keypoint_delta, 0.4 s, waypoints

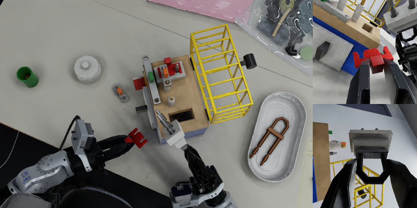R 68 793 105, -48 -50 72, 10 -84 -53, 37. L -62 826 132, 93 6 35, 33 -53 -78, 15. Camera 940, 0 97 26, 100 0 0

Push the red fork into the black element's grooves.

R501500500502469481495531520 L519484515494445484516437456
